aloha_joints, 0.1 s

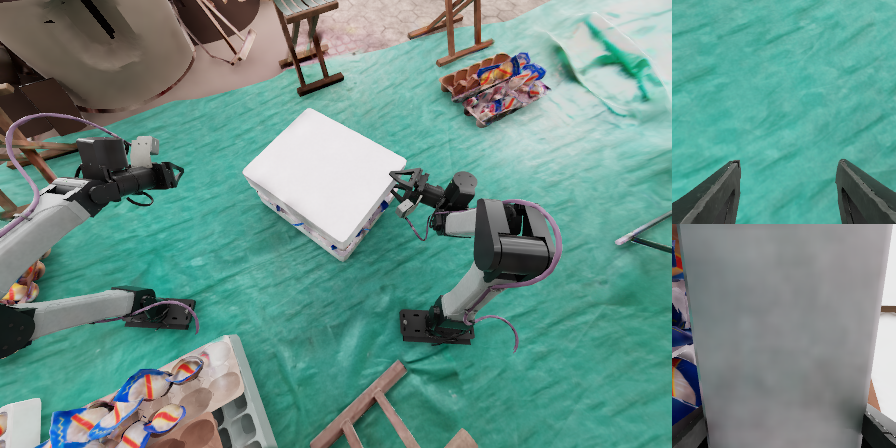R joints -4 108 37 64 -69 -97, 380 -269 165, 42 91 -4, 0 4 100, 63. L joints -5 74 56 -27 0 -7, 368 368 204, 70 -6 -71, 0 -100 8, 49. Camera -20 -137 788, 38 4 -92, 5 -100 -2
[-0.086, 1.293, 0.973, -0.468, -0.003, -0.117, 0.55, -0.072, 1.886, 0.644, 1.122, -1.208, -1.698, 0.70]

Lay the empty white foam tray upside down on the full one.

[-0.086, 1.293, 0.973, -0.468, -0.003, -0.117, 0.56, -0.076, 1.887, 0.635, 1.123, -1.212, -1.685, 0.59]
